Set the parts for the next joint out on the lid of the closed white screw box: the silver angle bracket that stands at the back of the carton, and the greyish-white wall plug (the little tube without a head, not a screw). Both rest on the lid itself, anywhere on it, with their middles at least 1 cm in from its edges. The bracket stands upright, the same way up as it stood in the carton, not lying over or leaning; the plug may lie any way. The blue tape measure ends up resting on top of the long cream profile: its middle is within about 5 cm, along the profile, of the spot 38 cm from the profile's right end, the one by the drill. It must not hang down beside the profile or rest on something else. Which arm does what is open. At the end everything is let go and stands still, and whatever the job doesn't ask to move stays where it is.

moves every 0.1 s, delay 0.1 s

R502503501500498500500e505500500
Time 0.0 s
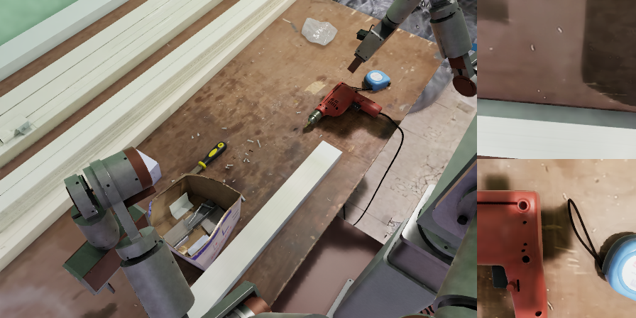C555 R592697475477596516563503577084e660684443 L445694314497600499557503582084e491671272

R505509504501492501500e519501501 L500501497
R512517507501485502500e538499502 L500501497
R518522509501480503500e553496503
R524523510501477504500e564491504
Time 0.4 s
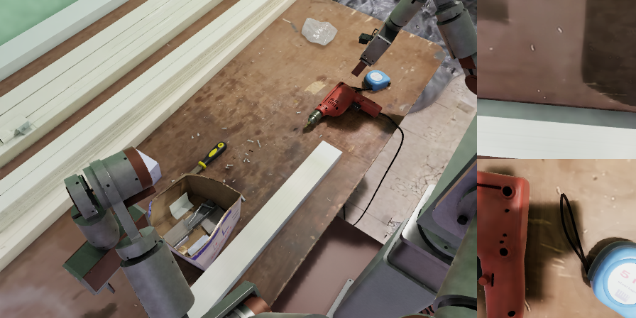C555 R595701476474596513552503585084e669684443 L445694314497600499557503582084e491671272

R528520509501476506500e570485504
R529514509502477508500e571478503
R528506510502480509500e566473504
R525499510502483509500e558470505
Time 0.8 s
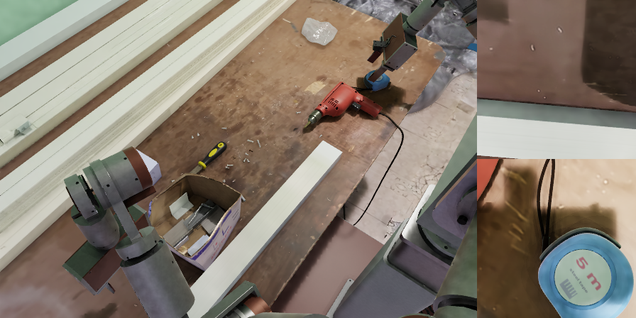C555 R607710480461592501513504599084e700676446 L445694314497600499557503582084e491671272

R520495510503487508500e547470505
R514493509503491506500e534475504
R508495506502495504500e519485502
R502498503e507495500
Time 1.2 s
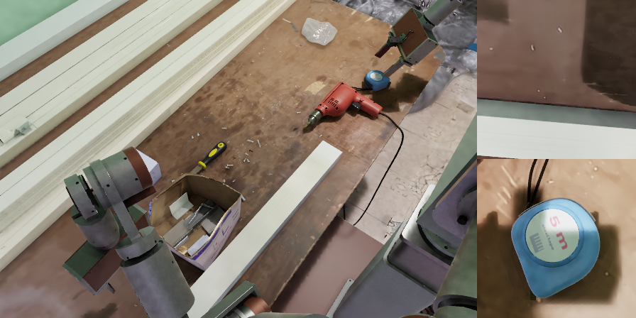C555 R615708484452587496494501600084e719666448 L445694314497600499557503582084e491671272

hold
R498499500
R498499500
R498499500
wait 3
R499506500
R497511499
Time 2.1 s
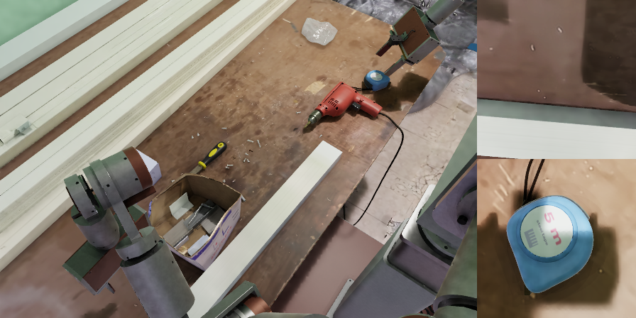C555 R615708485451587496493500600084e720664448 L445694314497600499557503582084e491671272

R497513498500501500500
R497513498
R497514498
R497514498
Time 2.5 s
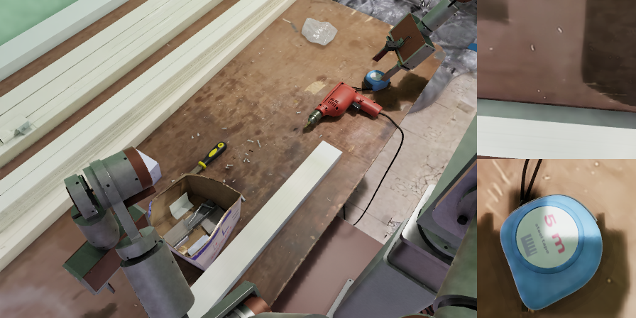C555 R614713484450587497494500600084e719666446 L445694314497600499557503582084e491671272

R498509499
R499509500
R500512500
R500513499
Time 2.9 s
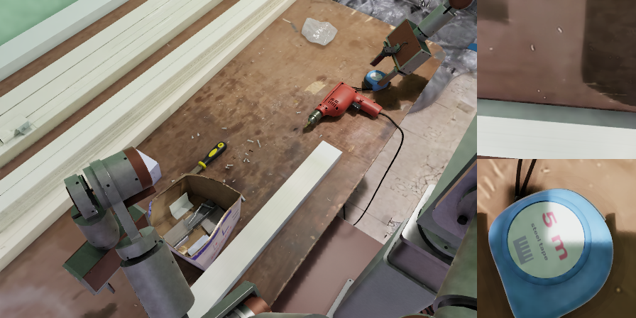C555 R613718484450587497494500600084e718668444 L445694314497600499557503582084e491671272

R500514499
R500514500
R500512500
R500507500
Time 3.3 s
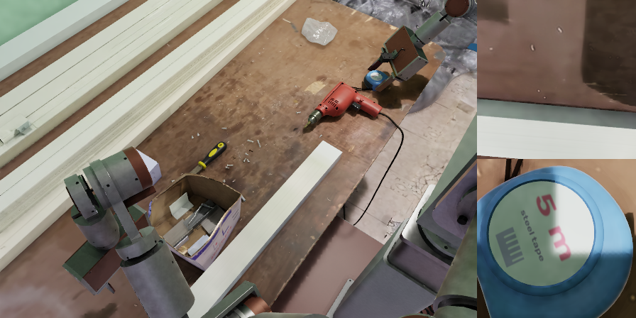C555 R613724484450587497494500600084e718669441 L445694314497600499557503582084e491671272

R500504500
R500502500500501500460
R500500500500501500460
R500500500500500500460
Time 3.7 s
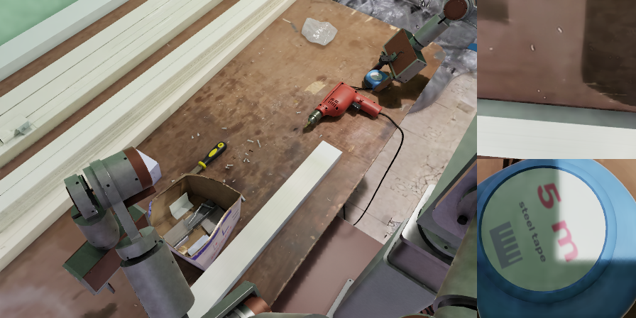C555 R613726484450587497494500600067e718670441 L445694314497600499557503582084e491671272

R500500500500500500460
R500500500500500500460
R500494500
R500488500
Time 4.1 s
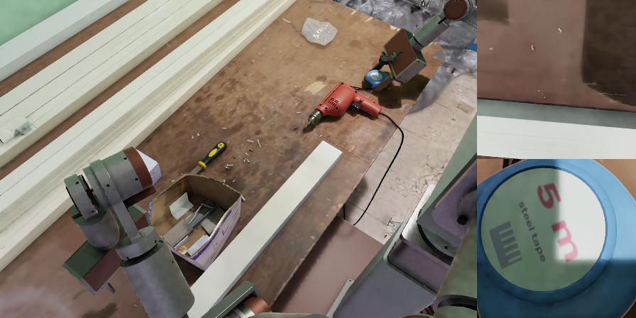C555 R613726484450587497495500600067e718670441 L445694314497600499557503582084e491671272

R500486500
R500486500
R500487500
R500486500
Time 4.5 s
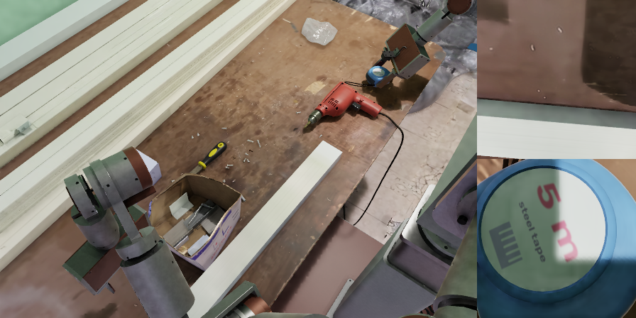C555 R614721483451587497495501600067e719668442 L445694314497600499557503582084e491671272

R499486500
R499491501
R500491501
R500488500
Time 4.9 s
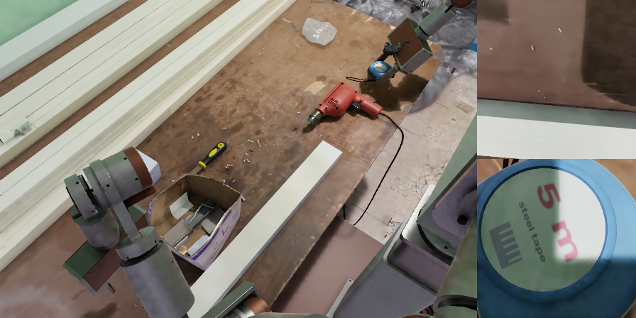C555 R613716483451587497495501600067e719667444 L445694314497600499557503582084e491671272

R500486500
R500486500
R500486500
R500486501
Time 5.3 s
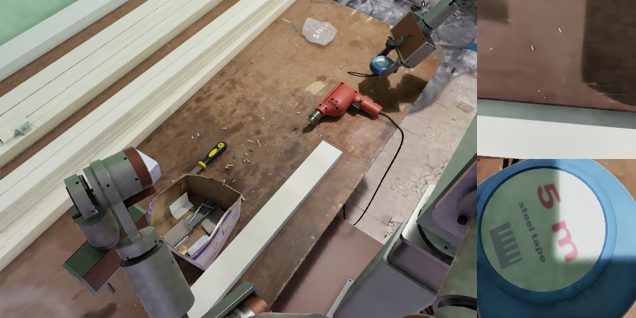C555 R614710483451587497495501600067e719666447 L445694314497600499557503582084e491671272

R500486501
R499491500
R499491500
R500487500
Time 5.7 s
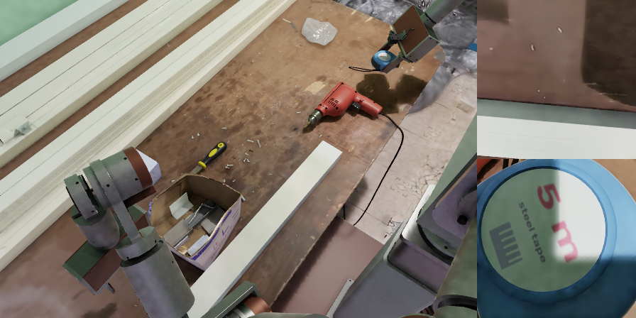C555 R613705483451587497495501600067e719665449 L445694314497600499557503582084e491671272

R500486501
R500486500
R500486500
R500486501
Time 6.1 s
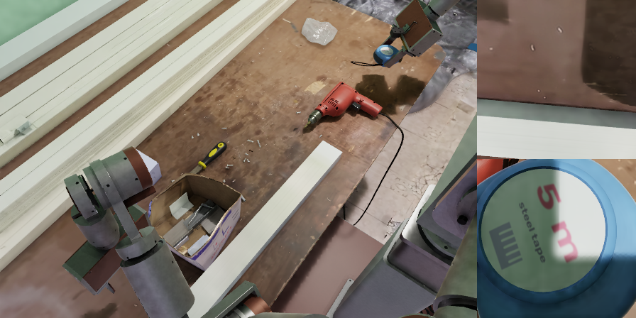C555 R613699483451587497495501600067e718663452 L445694314497600499557503582084e491671272

R500486501
R500491500
R499497500
hold
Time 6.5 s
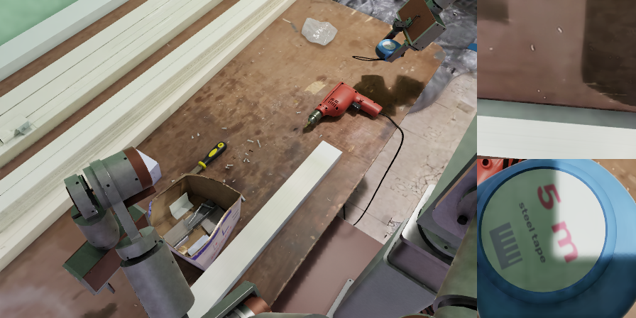C555 R613695483451587497495501600067e718662454 L445694314497600499557503582084e491671272

hold
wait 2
R497501498e498502499
R489506492497501501490e492508498
R477511483494501503490e483515496
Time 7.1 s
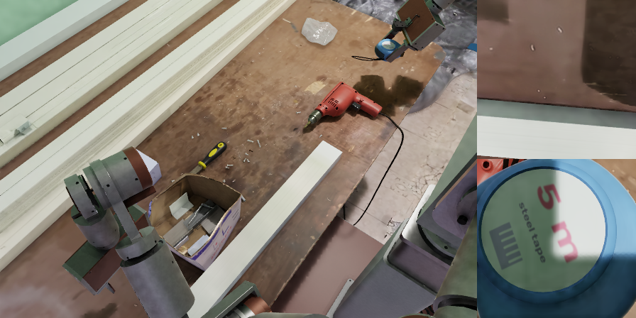C555 R612695483451587496495501600067e716663454 L445694314497600499557503582084e491671272

R464515474491500504490e473521494
R451517464489500504490e463526494
R439515454488499505490e453528493
R429512444487497505490e444528492
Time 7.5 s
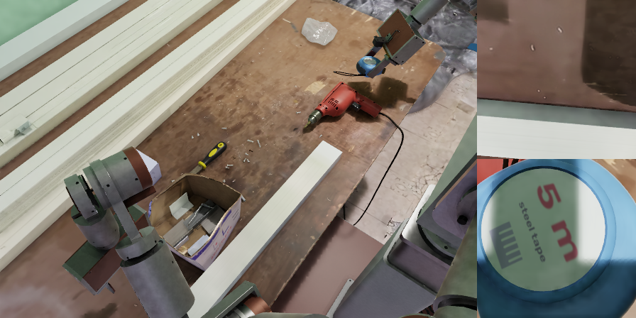C555 R595702470446583485495515599067e703672452 L445694314497600499557503582084e491671272

R421507434486495504490e435525492
R416500423487492504490e427521492
R415493413490490504490e421515491
R418486406492488502490e417507490
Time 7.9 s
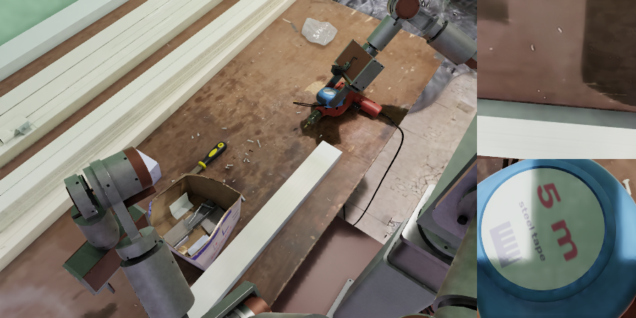C555 R561705439444575464486534593067e675682448 L445694314497600499557503582084e491671272

R425480401495486501490e413499490
R434477398499485501490e414490489
R445477399503485501490e417482488
R457479404507486501490e421475487
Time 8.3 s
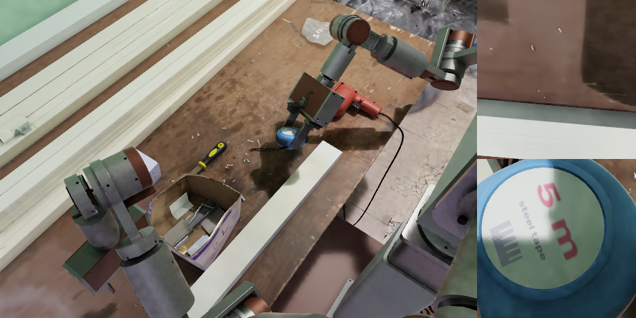C555 R534699402451572451471540587067e643682444 L445694314497600499557503582084e491671272

R467483412510486501490e427469485
R475488422512487502490e433465484
R482493434514489503490e442464483
R487498447515490503490e450464483
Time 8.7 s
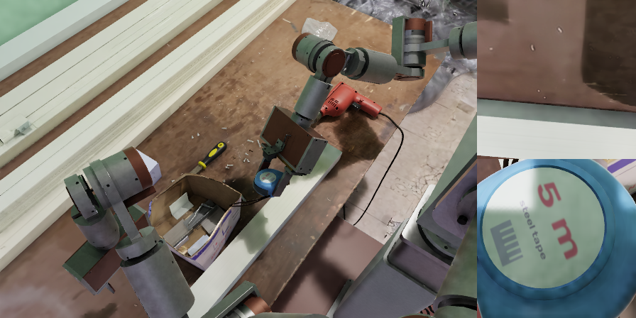C555 R518693361461580453452526584067e609668437 L445694314497600499557503582084e491671272

R490501458514492503490e458466483
R492503469513494504490e467470485
R494503479511496504490e475475488
R496502487508497503490e483481491
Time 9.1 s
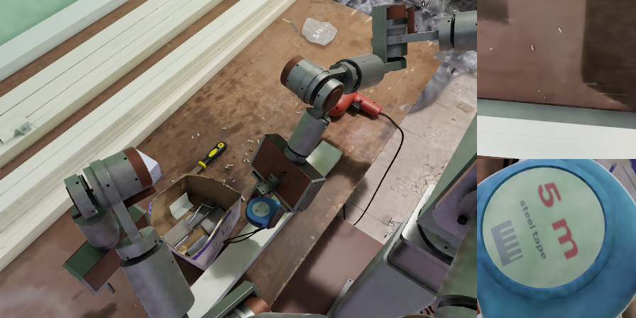C555 R514694344462586466442506581067e592655431 L445694314497600499557503582084e491671272

R497501493505498502490e490489494
R498501497e496496497
R500500499
hold
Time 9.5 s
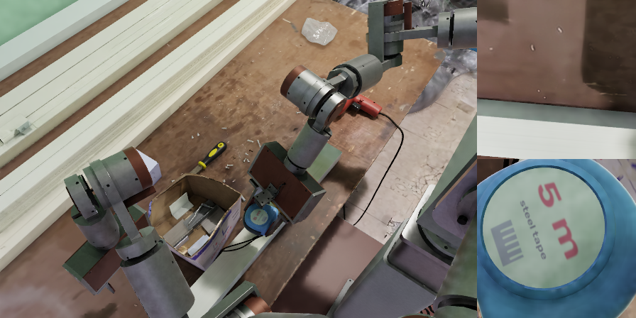C555 R513695342461587471440500580067e588650428 L445694314497600499557503582084e491671272

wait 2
R499506501
R498512502
R499514502e513521488
R499514501e516525484
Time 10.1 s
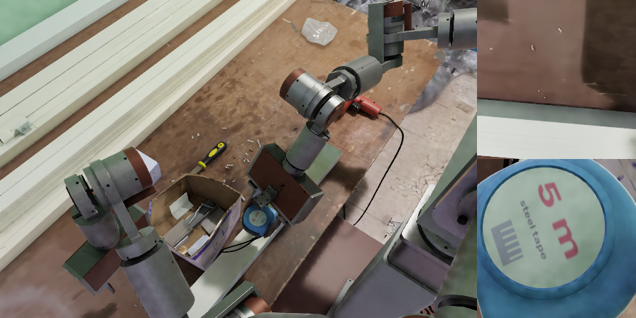C555 R512696342460587471440500580067e588651428 L445694314497600499557503582084e491671272

R500514500
R499513501
R499514502e514518487
R499508501e515519482
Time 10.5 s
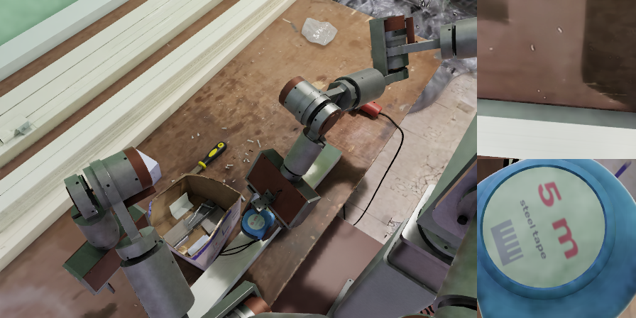C555 R511703343460587471440499580067e593658424 L445694314497600499557503582084e491671272

R501509499
R499512500
R498514502e511512488
R499514502e513514486
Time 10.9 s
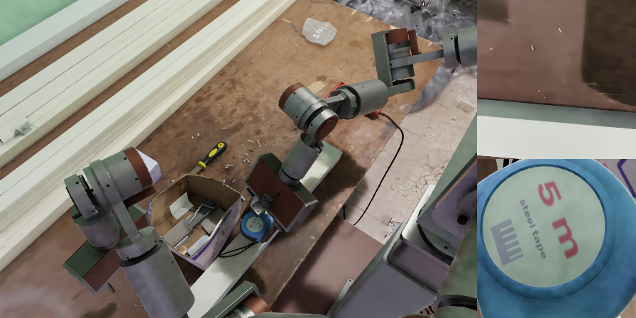C555 R511707343460587471440500580067e597663420 L445694314497600499557503582084e491671272

R500514501
R499513501
R499514501
R500508501e507507491
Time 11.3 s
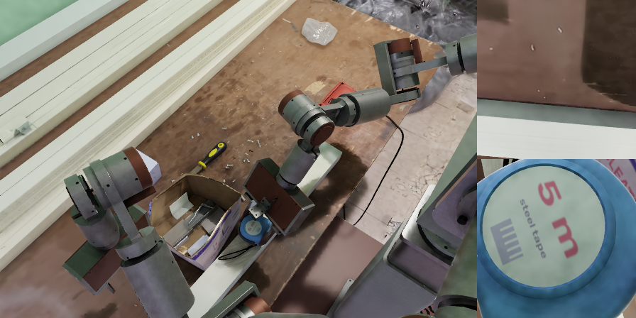C555 R510713344460587471440500580067e602668416 L445694314497600499557503582084e491671272

R500504500e507507490
R500505499
R500504500
R500502500
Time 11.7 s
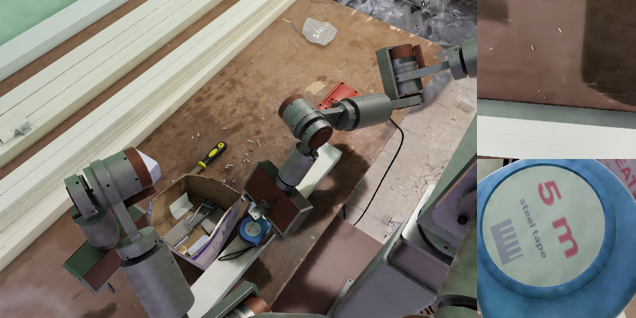C555 R510716344460587471441500580067e604670414 L445694314497600499557503582084e491671272

R500502500
Re504504494
R501501500500500500514e504503494
R501501500500500500510
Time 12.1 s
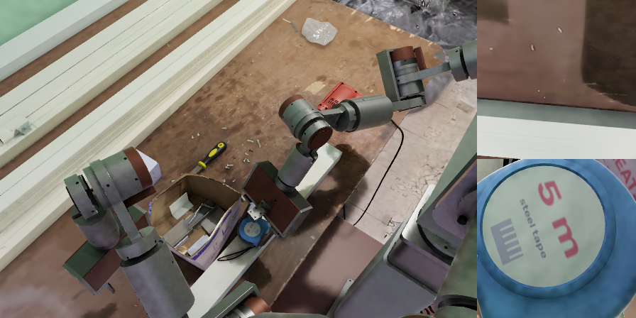C555 R510716344460587471440500580067e604671413 L445694314497600499557503582084e491671272

R500500500500500500505
hold
hold
hold
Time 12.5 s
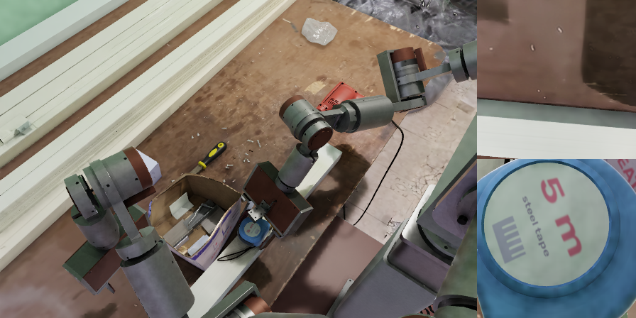C555 R510716344460587471440500580078e605671413 L445694314497600499557503582084e491671272

hold
R500494500
R500488500
R500486500
R500486500
R500486500
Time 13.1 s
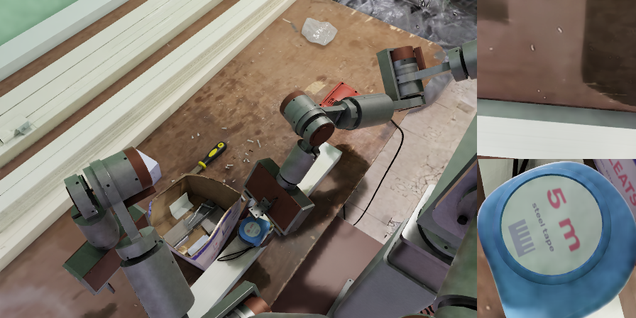C555 R511713344460587471441500580078e604670413 L445694314497600499557503582084e491671272

R500486500
R500486500
R499486500
R499491500
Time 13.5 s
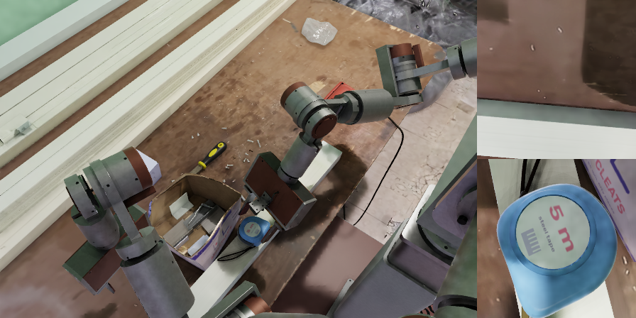C555 R511706344460587471441500580078e602668413 L445694314497600499557503582084e491671272

R500497500
hold
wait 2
R503500504500500499500e502501502
R514498516499502497500e508506510
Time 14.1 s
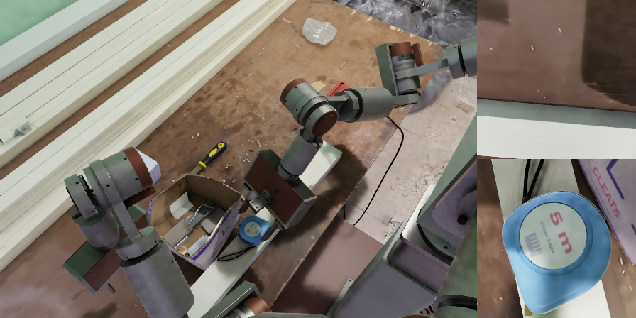C555 R510705344460587471441500580078e601668413 L445694314497600499557503582084e491671272

R527496533499503495500e517512520
R539496549499504494500e526516528
R551496560500506493500e534518534
R561496568502506492500e539518536
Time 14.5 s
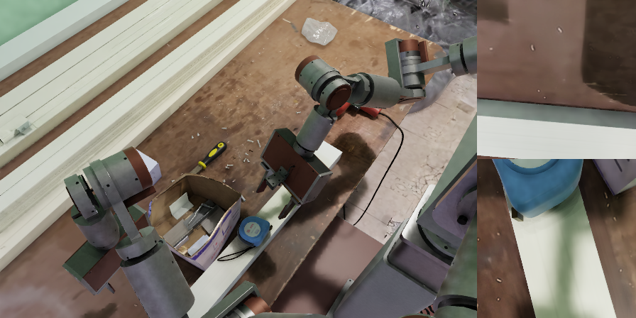C555 R524702360465589472445505583078e609673423 L445694314497600499557503582084e491671272

R568496571504506493500e544516537
R572498570506506493500e546514535
R571499564507506494500e545510531
R564499553508506495500e540507526
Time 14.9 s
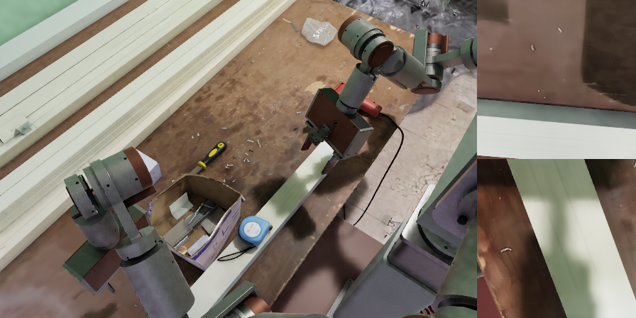C555 R554700389473594480453505588078e627679437 L445694314497600499557503582084e491671272

R550499540507504496500e530504519
R530500523504502497500e518502511
R511501508e507501504
R502500502
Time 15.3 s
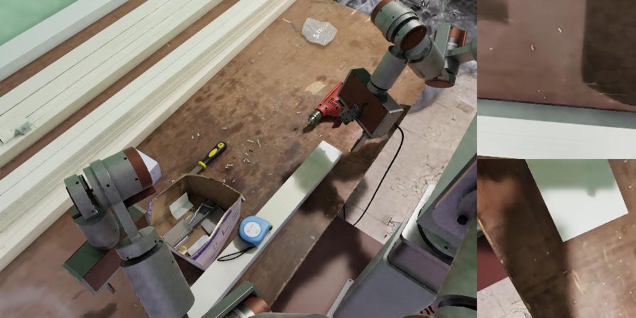C555 R572699404477597490457500591078e638681445 L445694314497600499557503582084e491671272

hold
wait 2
L501500506500503500500e499499502
L507500521500511500500e498497507
L515500540501522500500e497495514
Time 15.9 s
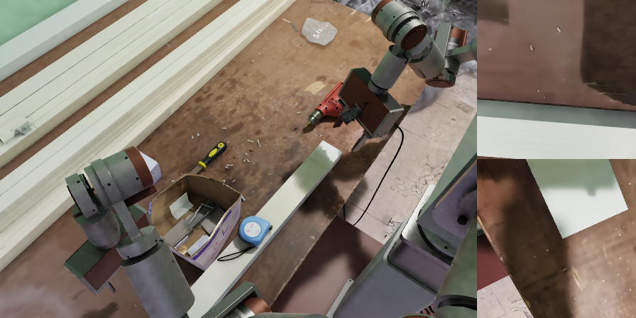C555 R572699404477597490458500591078e639681445 L446694315497600499560503580084e491671273

L523500555501531500500e497492520
L533500566501538499500e496489526
L543501571500543499500e496486530
L552501570499546500500e497484532
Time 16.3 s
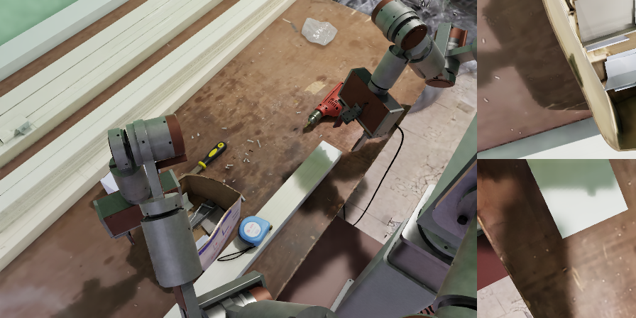C555 R572699404477597490458500591078e639681445 L458695340498600501592502540084e490667282

L559502565499548501500e499483533
L563505556498547501500e500482532
L563507545497545501500e501482531
L558508535496541501500e503482529
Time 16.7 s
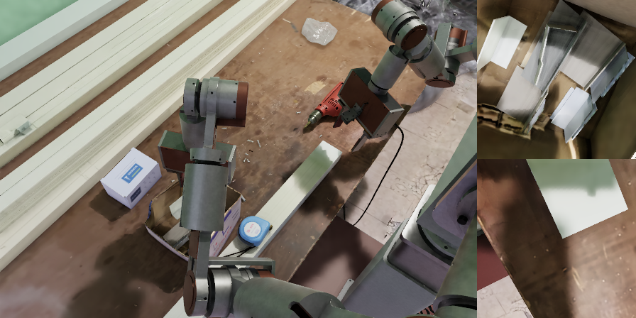C555 R572699404477597490458500591078e639681445 L484697367497600500595503468084e489660296

L550509525495535501500e504483526
L540508516496529502500e503486521
L529507510497521502500e502490515
L516504505498512501500e502494509
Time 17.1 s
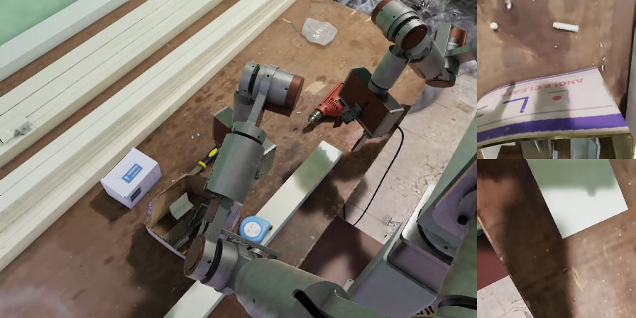C555 R572699404477597490458500591078e639681445 L504701377494600496567501426084e490653306

L506501502499504500500e501498503
hold
hold
hold
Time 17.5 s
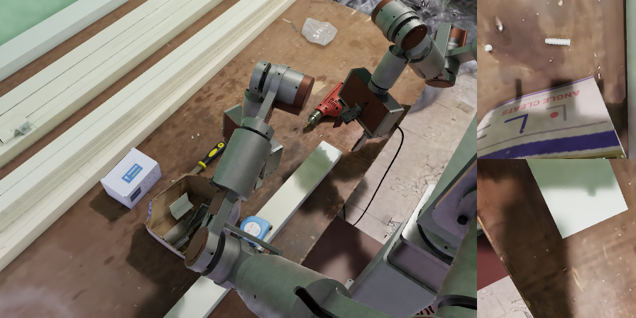C555 R572699404477597490458500591078e639681445 L507701378493600495562500422084e491652308

hold
L499506499500500500461
L498512498500500500461
L498513498500501500481e514518495
L499514498e519521495
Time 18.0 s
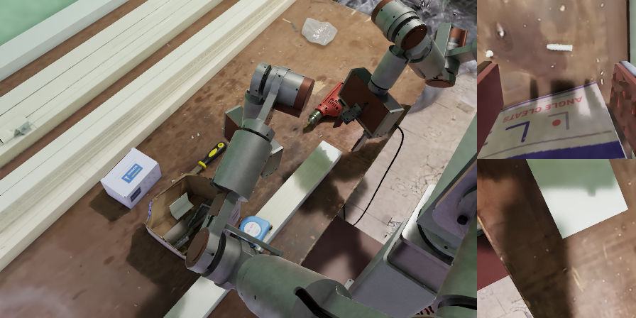C555 R572699404477597490458500591078e639681445 L507703379493600495562501421050e491652308

L501515498
L500514499
L498514499e512513495
L499510499e515514496
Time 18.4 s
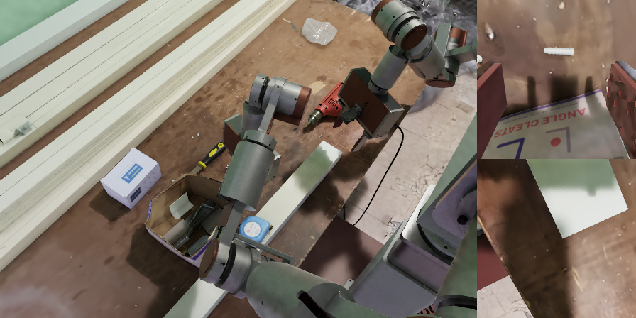C555 R572699404477597490458500591078e639681445 L506710377493600495561501421047e496659305

L501511498500501500500
L500513498
L498514498
L498514498e512511495
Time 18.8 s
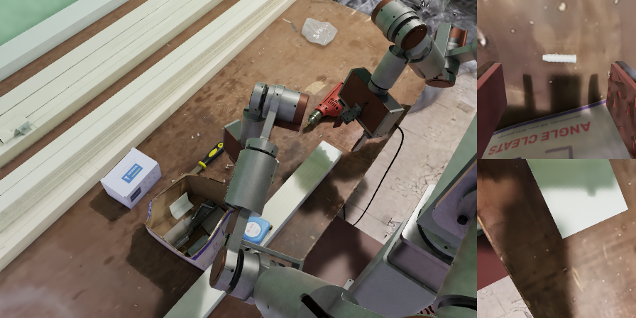C555 R572699404477597490458500591078e639681445 L506715377493600496560501420047e500663304

L499514498e514512495
L500514498
L499513498500501500500
L499511498
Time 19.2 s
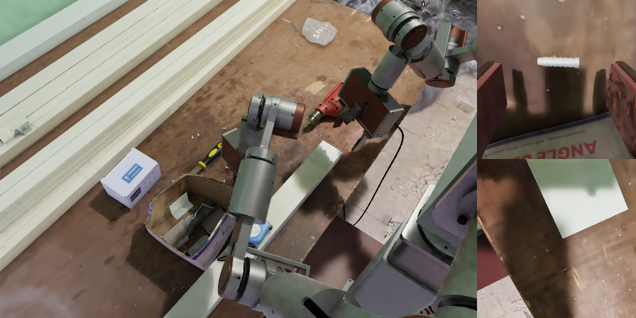C555 R572699404477597490458500591078e639681445 L505721376493600495560501420047e503666302

L499511499e510508497
L500512500e512508498
L501508500
L500504500
